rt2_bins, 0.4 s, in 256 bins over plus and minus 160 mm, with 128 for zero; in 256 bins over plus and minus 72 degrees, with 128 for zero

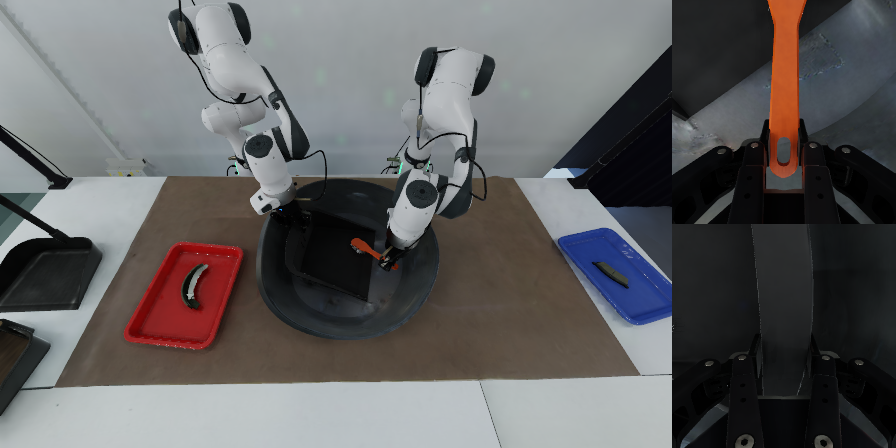R 489 -137 97, 5 18 -98, -22 -96 -19, 40. L 618 169 71, 1 1 -100, -68 73 0, 24. Camera 977 -40 803, -58 4 -81, 3 100 3

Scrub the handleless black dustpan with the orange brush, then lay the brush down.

0 128 128 128 128 128 128 255 115 98 126 128 128 141 255
